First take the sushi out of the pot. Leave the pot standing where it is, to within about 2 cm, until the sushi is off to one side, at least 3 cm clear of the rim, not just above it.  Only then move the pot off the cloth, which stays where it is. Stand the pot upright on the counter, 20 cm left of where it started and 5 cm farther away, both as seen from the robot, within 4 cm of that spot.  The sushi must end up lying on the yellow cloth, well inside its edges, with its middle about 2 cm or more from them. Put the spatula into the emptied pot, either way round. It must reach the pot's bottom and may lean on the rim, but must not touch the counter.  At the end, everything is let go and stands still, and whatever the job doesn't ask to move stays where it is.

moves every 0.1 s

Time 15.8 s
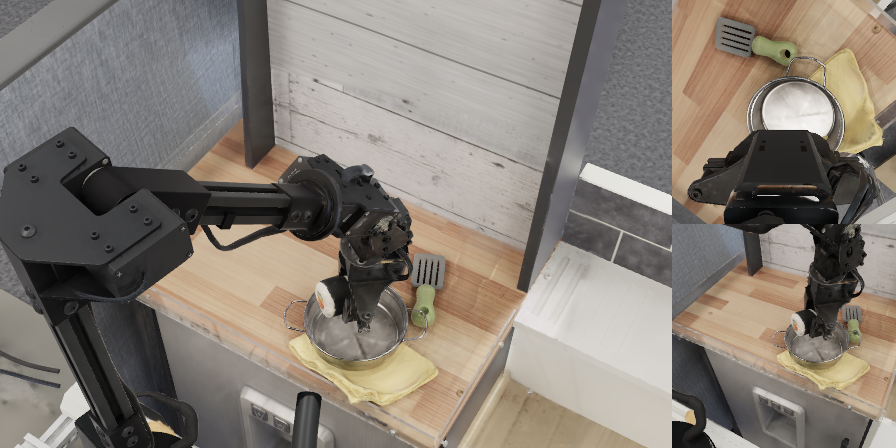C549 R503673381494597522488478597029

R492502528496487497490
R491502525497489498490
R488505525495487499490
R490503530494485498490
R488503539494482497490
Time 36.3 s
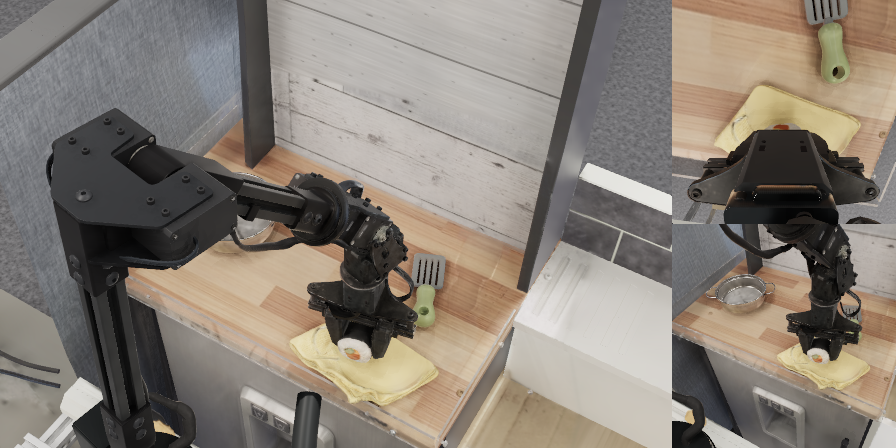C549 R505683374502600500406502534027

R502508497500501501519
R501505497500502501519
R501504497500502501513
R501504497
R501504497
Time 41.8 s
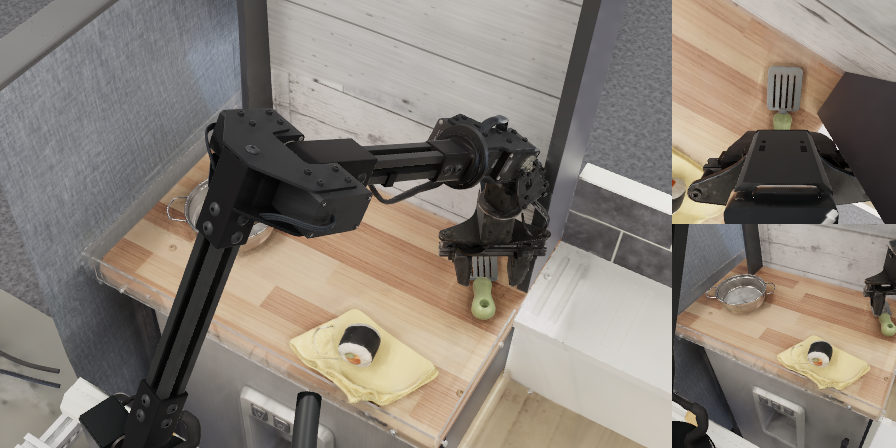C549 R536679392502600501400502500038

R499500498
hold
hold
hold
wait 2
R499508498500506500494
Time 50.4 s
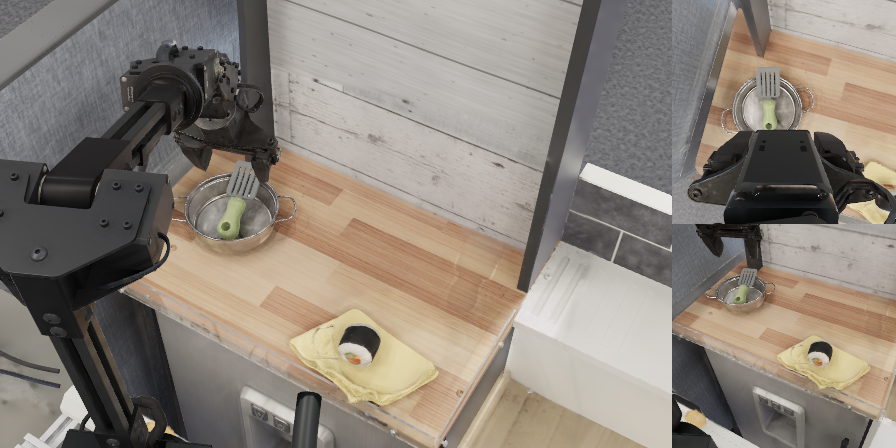C549 R476658407509595531404501527050

R503497500
R502498500
hold
hold
hold
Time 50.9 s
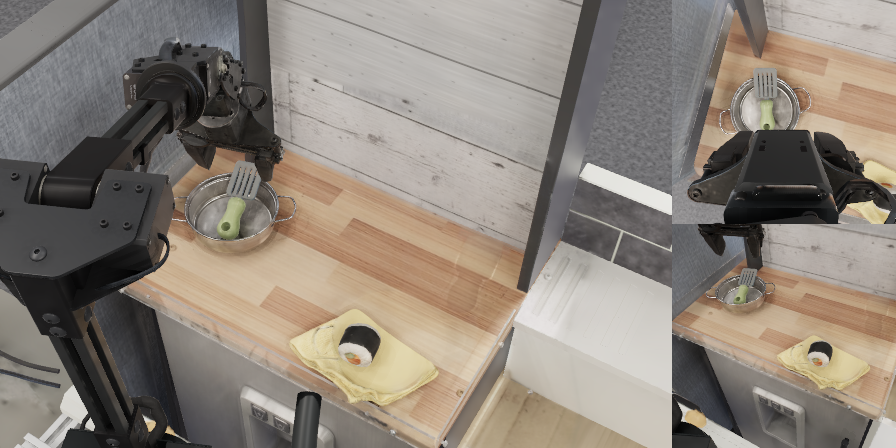C549 R477657407510595531404501528050

hold
hold
hold
hold
hold
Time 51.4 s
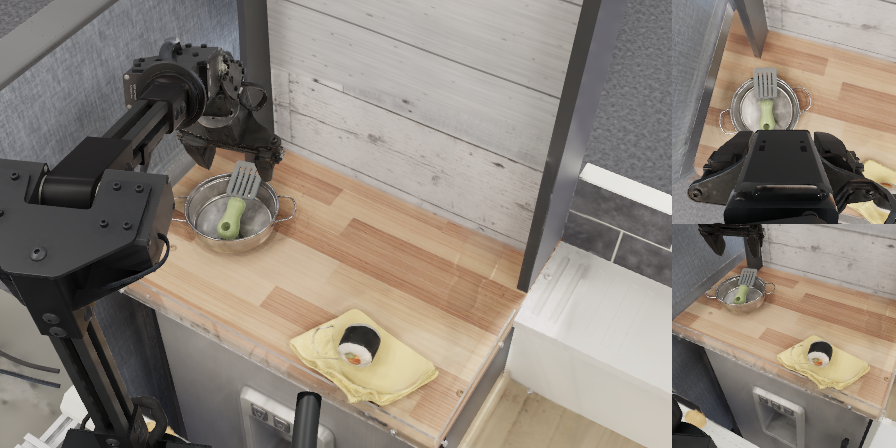C549 R477657407510595531404501528050

hold
hold
hold
hold
hold
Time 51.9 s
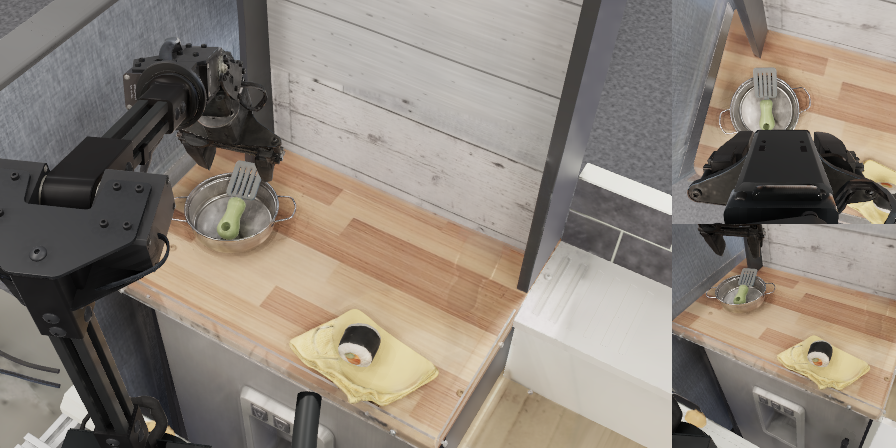C549 R477657407510595531404501528050

done
